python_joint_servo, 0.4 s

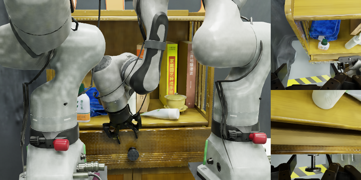R joints 20 28 19 -138 -85 144 113, 388 24 -35, 41 -26 -87, -1 -96 28, 64. L joints 4 -64 5 -161 1 126 9, 351 274 391, 49 0 -87, -5 -100 -2, 88. Camera -813 103 416, 97 -9 -22, -9 -100 0
right.servo_j([0.347, 0.492, 0.336, -2.408, -1.491, 2.515, 1.971])
right.gripper.move(0.064)
left.servo_j([0.069, -1.116, 0.086, -2.818, 0.025, 2.205, 0.150])
left.gripper.move(0.088)

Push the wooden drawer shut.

right.servo_j([0.344, 0.535, 0.306, -2.337, -1.516, 2.495, 1.922])
